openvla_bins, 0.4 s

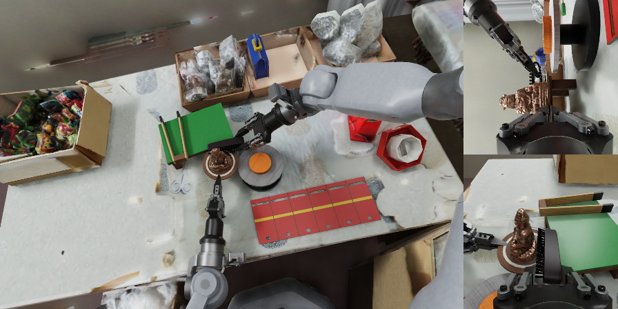R 16 -32 858, -67 41 62, -14 -89 44, 38. L -37 69 846, 7 -90 42, 14 43 89, 4. Camera 851, -14 -43 -89

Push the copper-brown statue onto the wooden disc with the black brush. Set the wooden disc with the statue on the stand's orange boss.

112 97 140 128 128 128 0 128 128 128 128 128 128 0
